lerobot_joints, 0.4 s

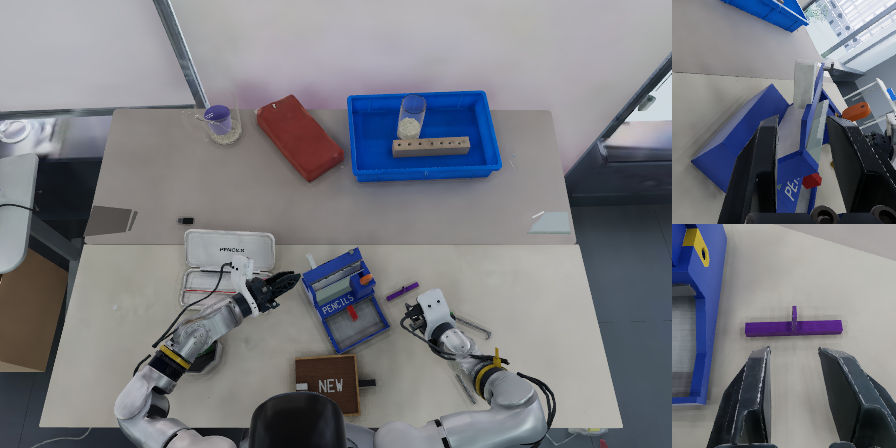R joints -71 -93 120 -12 87 -24 1, 291 -229 51, 74 32 -58, 39 -92 -1, 25. L joints -45 56 -43 -3 -111 22 -6, 345 23 140, 53 -82 -22, -46 -50 74, 26. Camera 36 -45 1039, 42 -3 -91, -7 -100 0
{"right_j1.pos": -71.4, "right_j2.pos": -93.5, "right_j3.pos": 120.2, "right_j4.pos": -12.2, "right_j5.pos": 86.7, "right_j6.pos": -24.4, "right_j7.pos": 1.3, "right_grip.pos": 31, "left_j1.pos": -44.8, "left_j2.pos": 56.2, "left_j3.pos": -43.4, "left_j4.pos": -3.3, "left_j5.pos": -110.8, "left_j6.pos": 22.0, "left_j7.pos": -5.9, "left_grip.pos": 32}

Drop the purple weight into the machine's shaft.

{"right_j1.pos": -71.1, "right_j2.pos": -93.6, "right_j3.pos": 119.4, "right_j4.pos": -11.5, "right_j5.pos": 86.3, "right_j6.pos": -24.6, "right_j7.pos": 1.6, "right_grip.pos": 31, "left_j1.pos": -44.9, "left_j2.pos": 56.4, "left_j3.pos": -42.3, "left_j4.pos": -3.4, "left_j5.pos": -111.3, "left_j6.pos": 22.0, "left_j7.pos": -5.8, "left_grip.pos": 32}
